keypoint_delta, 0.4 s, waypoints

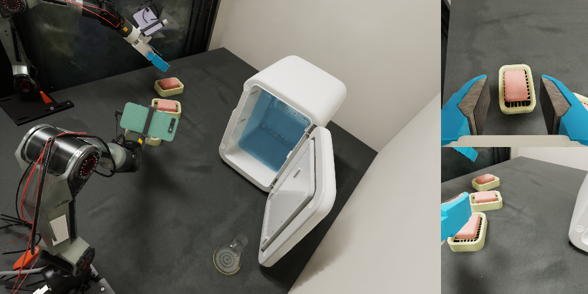R -74 634 734, 7 32 94, 100 0 -8, 65. L -88 637 1080, 61 67 42, 57 0 -82, 66. Camera 786, 19 69 70, 96 -27 0

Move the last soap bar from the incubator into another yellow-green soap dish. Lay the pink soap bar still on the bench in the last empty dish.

R500500500497501501506503499 L500499500498501503503501496
